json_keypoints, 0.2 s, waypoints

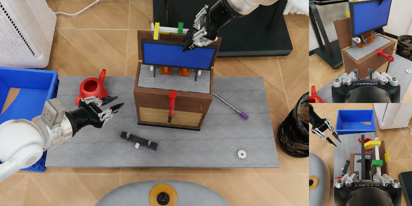R 533 -53 642, 6 49 -87, 99 -12 0, 27. L 432 131 510, 59 -61 -53, -71 -70 0, 27. Camera 84 27 1233, 43 0 -90, 0 -100 0
{"right": {"points": [526.4, -112.1, 745.8, 509.9, -50.2, 641.6, 557.0, -55.7, 641.7]}, "left": {"points": [360.5, 203.9, 573.2, 414.8, 114.7, 509.6, 448.6, 147.8, 509.6]}}

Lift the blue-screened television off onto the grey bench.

{"right": {"points": [527.1, -110.2, 741.8, 523.5, -49.8, 637.7, 543.4, -52.1, 637.6]}, "left": {"points": [360.6, 204.0, 572.8, 414.5, 114.4, 509.2, 449.0, 148.3, 509.2]}}
